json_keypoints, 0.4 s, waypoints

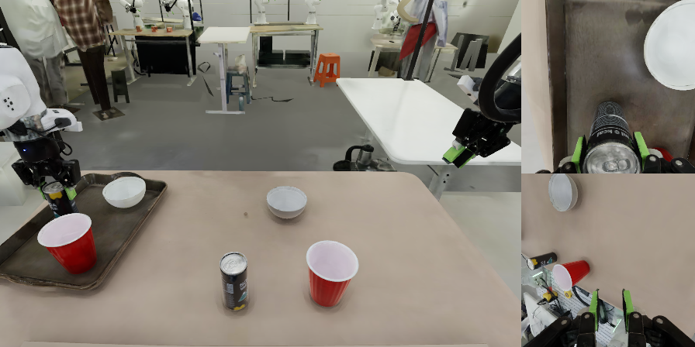R 454 -447 251, -9 53 -84, 14 -83 -54, 30. L 493 461 114, 0 0 -100, 0 -100 0, 53. Camera -90 -35 569, 83 0 -55, 0 -100 1
{"right": {"points": [465.6, -511.0, 352.2, 451.1, -426.4, 264.7, 457.8, -467.4, 237.9]}, "left": {"points": [493.3, 460.3, 234.4, 492.9, 424.2, 114.2, 492.8, 497.5, 114.5]}}

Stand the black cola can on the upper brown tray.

{"right": {"points": [465.7, -511.0, 352.2, 451.0, -426.1, 264.9, 457.9, -467.9, 237.7]}, "left": {"points": [493.8, 461.4, 224.9, 493.7, 414.5, 104.7, 493.6, 509.4, 105.1]}}
